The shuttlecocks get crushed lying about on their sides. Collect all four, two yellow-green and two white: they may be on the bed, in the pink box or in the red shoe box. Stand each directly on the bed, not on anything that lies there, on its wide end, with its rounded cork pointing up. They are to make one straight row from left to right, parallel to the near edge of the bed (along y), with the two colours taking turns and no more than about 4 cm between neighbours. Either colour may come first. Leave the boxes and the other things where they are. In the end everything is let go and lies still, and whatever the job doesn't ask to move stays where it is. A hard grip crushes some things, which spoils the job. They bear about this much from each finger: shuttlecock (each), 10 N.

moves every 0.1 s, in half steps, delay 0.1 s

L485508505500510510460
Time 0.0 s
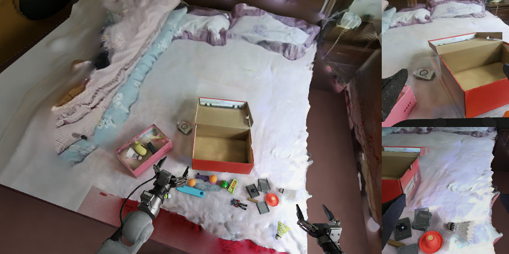C556 R607704298501529596600501499101e566676147 L482697345538526589592502460100e399674202

L468518513500520518460
L444528524499528533462
L436532526499534543481
L423534533497540554493
L415540534495542560500
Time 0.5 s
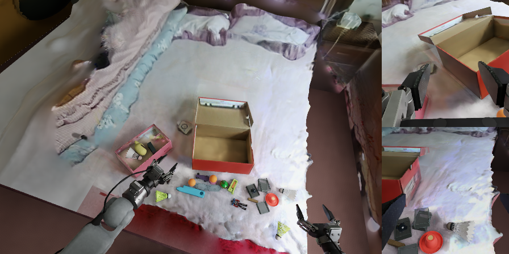C556 R607704298501529596600501499101e565676147 L473703348551539577576523439054e383663214

R491514488496506501460 L410538540493538565500
R485528477491510504460 L412540537492536567500
R469546462483516508460 L416538538490532568500
R466552454479522507474 L417538540488528570500
R451564445473526510486 L431532531491522561500
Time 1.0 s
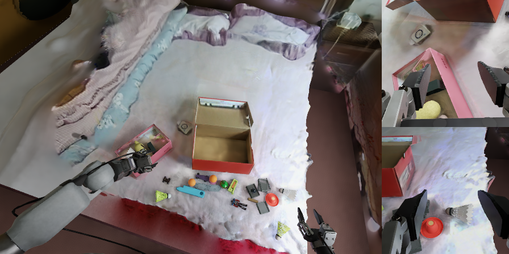C556 R604711293510538592599503488055e558674144 L452715356540573555529547417054e367638243

R448570438471530510494e447460462 L440528525491516553500
R443574434470532513500e456460466 L445530520490512547500
R439582433466532515500 L454524526491508545500
R443574443470530513500 L460518531493504544500
R450566449475528509500e462496502 L461520529491504545500
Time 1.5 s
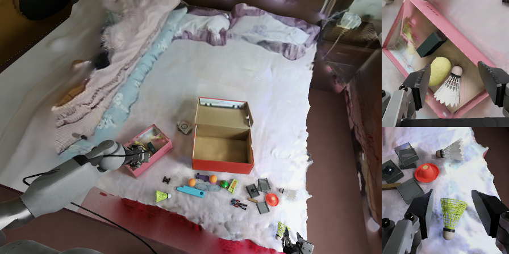C556 R593731277530564571591504458046e542668138 L436724361505590544495544411054e369633264

R460560457479524509500e488498501 L461524527491500545500
R461558463480518510500 L459526527491498545500
R475548477487514507500 L468528521493498534500
R483538489493508504500e517508504 L474526520495496524500
R492524493e532504497 L484516510497498513500
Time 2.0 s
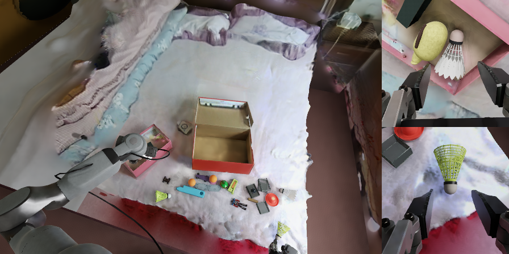C556 R586745268537576553581501442046e534668140 L424731367471588538480533408054e379646277

R496508501 L497506505e506512501
Le501508496
hold
hold
hold
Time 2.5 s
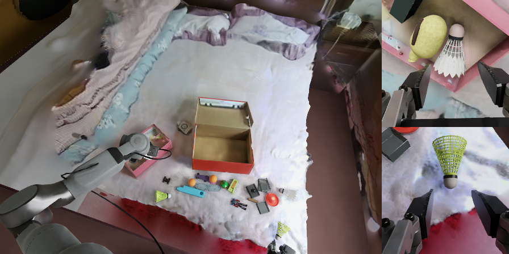C556 R585747268537577552581501441046e538670140 L423732368468587537479531407054e381649279

R511524514
R522546526
R527558533e562540530
R529560533e576536529
R522550528500498498495
R515540523500498500495
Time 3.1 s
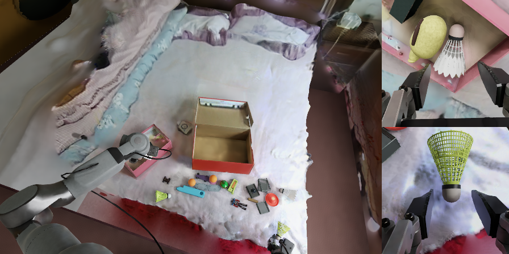C556 R591758275537577552581501441045e548676146 L423732368468587537479531407054e381649279

R510526516500500500494e548510514
R508514510500500500494e557504506
R501506506498498500494
R498502502500500500494
R498502500500500500494
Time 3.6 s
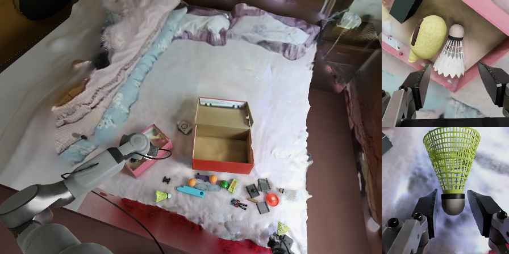C556 R593763278537577552581501441035e557679149 L423732368468587537479531407054e381649279

R498502498500500500494
R500502498500500500494
R500502498500500500494
hold
hold
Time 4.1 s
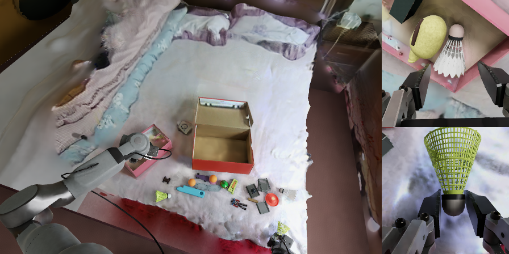C556 R593763278537577552581501441028e557679149 L423732368468587537479531407054e381649279

hold
R500500498500500500507
R500486498
R500470498
R500434502e532482485
R503404505e543476483
R500430510
